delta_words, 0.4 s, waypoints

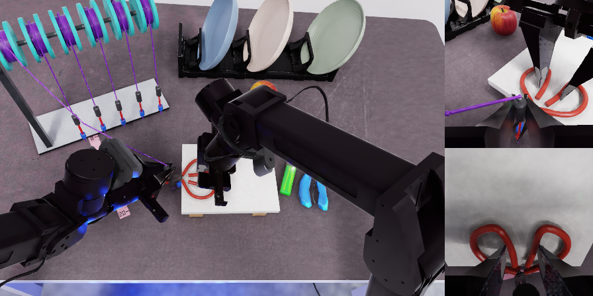R 7 628 299, -34 94 -2, 5 0 -100, 30. L -57 604 299, 67 44 60, 66 0 -75, 10. Camera 712, 7 86 50, 100 -8 0

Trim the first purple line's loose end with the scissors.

R left 1 up 1 away 1 tipaway 0 open 62 L right 1 near 1 tipaway 0 close 10
